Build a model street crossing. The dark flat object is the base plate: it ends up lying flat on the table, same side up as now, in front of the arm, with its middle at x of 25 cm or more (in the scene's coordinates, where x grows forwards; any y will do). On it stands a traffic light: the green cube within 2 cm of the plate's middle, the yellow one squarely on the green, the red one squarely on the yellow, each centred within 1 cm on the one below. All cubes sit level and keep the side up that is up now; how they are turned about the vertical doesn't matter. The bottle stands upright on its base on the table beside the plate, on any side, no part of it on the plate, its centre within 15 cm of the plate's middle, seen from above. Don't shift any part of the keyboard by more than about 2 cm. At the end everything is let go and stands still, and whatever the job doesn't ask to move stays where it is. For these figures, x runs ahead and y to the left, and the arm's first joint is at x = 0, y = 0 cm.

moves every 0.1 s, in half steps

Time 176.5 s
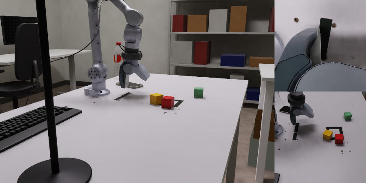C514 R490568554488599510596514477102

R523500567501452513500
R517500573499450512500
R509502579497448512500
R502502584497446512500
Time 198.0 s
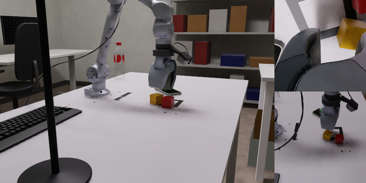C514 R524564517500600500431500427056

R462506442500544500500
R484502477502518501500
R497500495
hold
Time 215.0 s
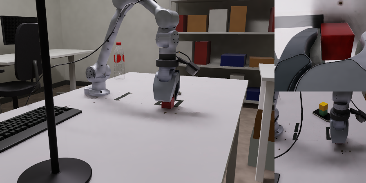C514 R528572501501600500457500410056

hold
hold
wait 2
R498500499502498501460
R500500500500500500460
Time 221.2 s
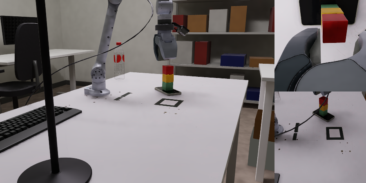C514 R533536563503600500539499408053

R506426524501492480500
R507426529503490476500
R505426535502488471500
R506426539503488468500
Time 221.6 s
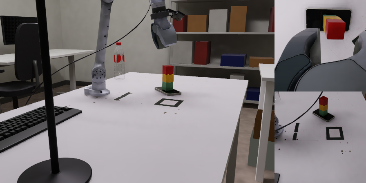C514 R534521569521598502544493411053

R503454526501492480500
R501484511502498492500
hold
hold
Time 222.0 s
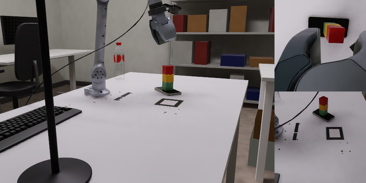C514 R535517571527596504546490412053

hold
hold
R498500508500498500500
R496500528500490500500
R494500559502480501500
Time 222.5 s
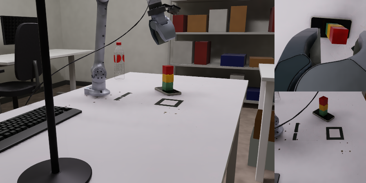C514 R534517575527596505549491413053

R491500587504470499500
R479498613504462499500
R464498631504456499500
R447498645506452500500
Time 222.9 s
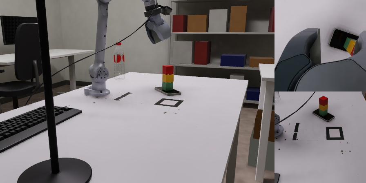C514 R529517598524596515570494429053

R429496653507448498500
R408496653506444500500
R389496648508444502500
R375496636508444502500
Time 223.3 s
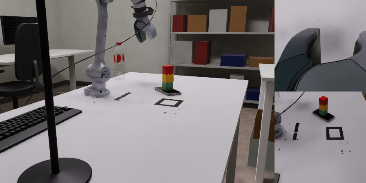C514 R510517627516595528591497460053

R365494620508446500500
R360494602506448502500
R361496582505452504500
R372496564503458503500
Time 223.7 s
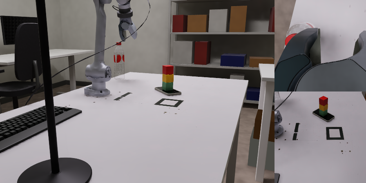C514 R483516646503593536600499492053

R392496547504466501500
R417498531502474501500
R450500515502484501500
R479500507500494500500
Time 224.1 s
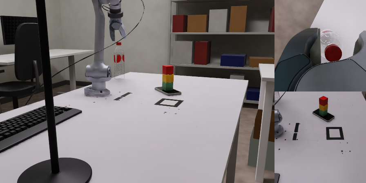C514 R469515652497593537600500507053

R496500501
hold
hold
hold
R504502493
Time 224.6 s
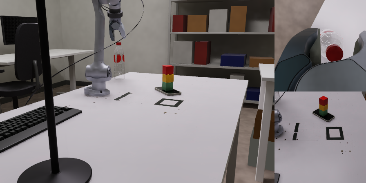C514 R469515652497593537600500508053

R506506485
R510506480
R507504483
R505506489
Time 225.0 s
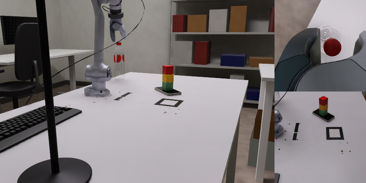C514 R470516649497593537600500508053

R505510491
R505512491
R504512495
R502512499
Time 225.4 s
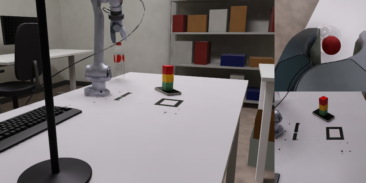C514 R471519647497593537600500508053

R502510501
R502510499
R502508499
R501508498
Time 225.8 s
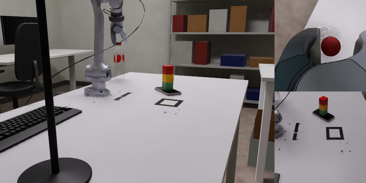C514 R471520647497593537600500508053

R500506500
R500506500
R502506501
R502506499
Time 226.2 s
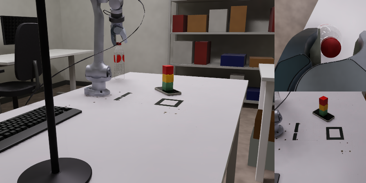C514 R471522648497593537600500508053

R501506498
R500504500
R500504500
R502506501
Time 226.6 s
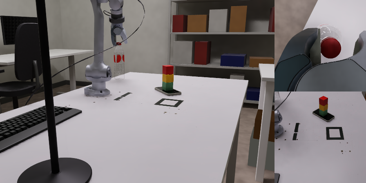C514 R471523648497593537600500508053

R500506500
R500504500
R500504500
R501506498
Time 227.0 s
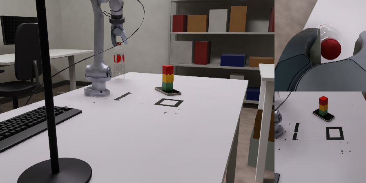C514 R472524648497593537600500508053

R501504498
hold
hold
hold
hold
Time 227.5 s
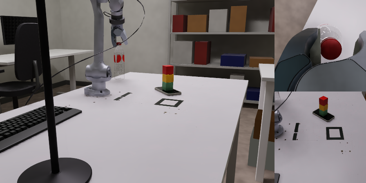C514 R472524647497593537600500508053

R500500500500500500460
R500500500500500500460
R500500500500500500460
R500500500500500500470
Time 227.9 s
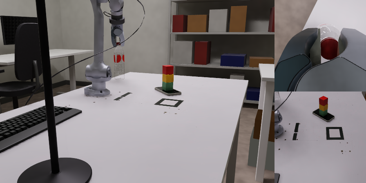C514 R472524647497593537600500508030

R500502500500500500470
R500502500500500500470
R500494500
R500488500
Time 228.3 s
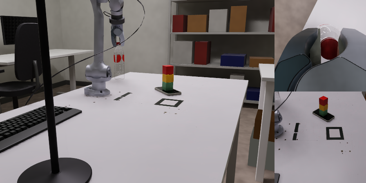C514 R472523647497593537600500508030

R501468502
R501454502
R501466504
R501488502
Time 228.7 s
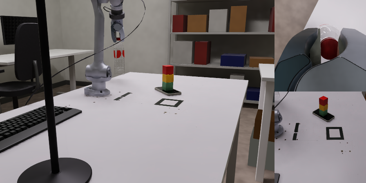C514 R472517647497593537600500508030

hold
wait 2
R508500500500502500490
R534502497500510500490
R569502492500520500490
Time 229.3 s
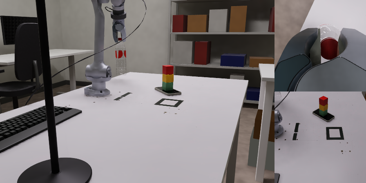C514 R476517647499593537600500503030

R604504483500532500490
R631504468502540501490
R653506451502548501490
R665508429500552500490
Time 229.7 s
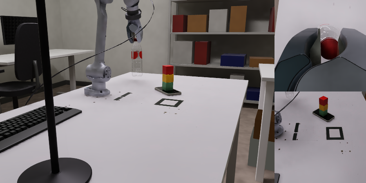C514 R503518639509593536597500475030

R668508410500556500490
R663506390500558500490
R653506374500556500490
R635508363500554500490
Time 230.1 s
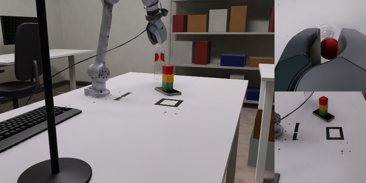C514 R534520617522593530580500440030

R616508360500550500490
R593506368500544500490
R571504385500538500490
R548504409500528500490
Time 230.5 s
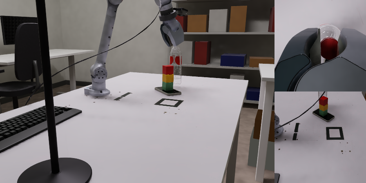C514 R551521592530593522560500420030

R528502445500518500490
R512500478500508500490
R504500495
hold
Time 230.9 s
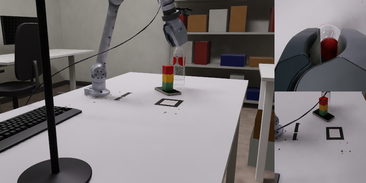C514 R553521588531593521556500417030

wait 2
R500502500
R500504500
R500504500
R500504500
R500504500
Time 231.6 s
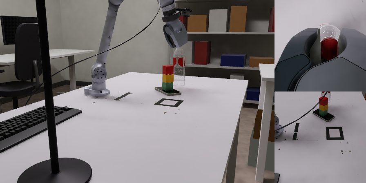C514 R554522588531593521556500417030

R500506500
R500504500
R498504499
R500504500
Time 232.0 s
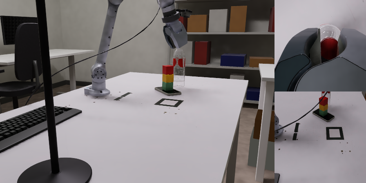C514 R553523588531593521556500417030

hold
hold
hold
hold
R500500500501500498526
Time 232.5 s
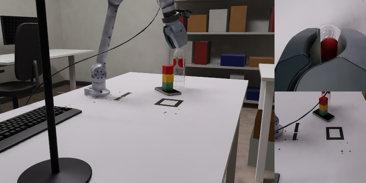C514 R554523588531593521555500417031

R500500500501500498526
R498500499500500500522
R498500499500500500506
hold
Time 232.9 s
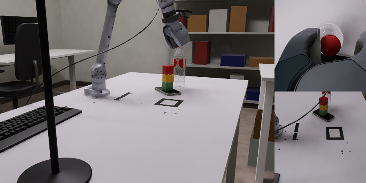C514 R553524588531593521555500417055

hold
hold
R499492502
R496484505
R498460506
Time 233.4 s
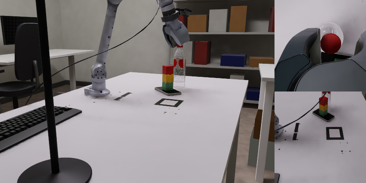C514 R553521588531593521555500417055

R501440504
R483422495504498485500
R460416487508498471500
R463446490508500479500
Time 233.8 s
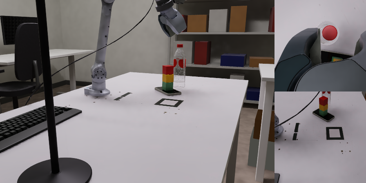C514 R548506587541588524556496417055

R487484496504500495500
hold
hold
hold
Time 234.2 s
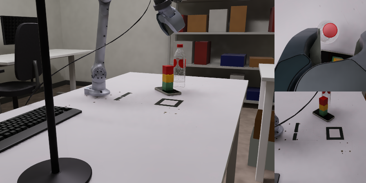C514 R547506586542587525555497417055

hold
hold
hold
hold
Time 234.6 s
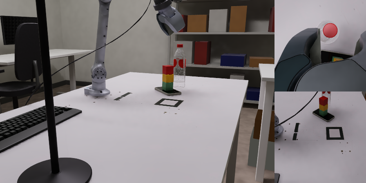C514 R547506586542587525556497417055

hold
hold
hold
hold
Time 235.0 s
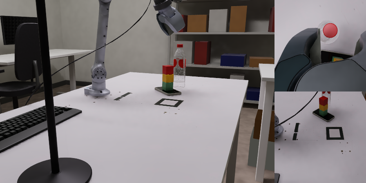C514 R547506586542587525556497417055

hold
hold
hold
hold
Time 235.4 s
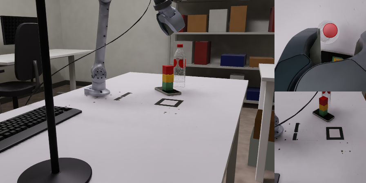C514 R547506586542587525556497417055

done
